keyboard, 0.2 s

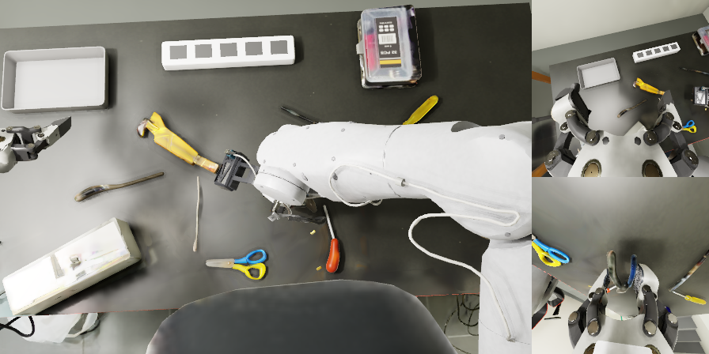R 38 918 155, 0 100 0, 38 0 93, 45. L -351 675 238, 19 58 79, 98 -4 -21, 121. Camera 969, 0 98 20, 100 0 0

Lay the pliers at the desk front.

R> d20 r1 s7 q10 x45
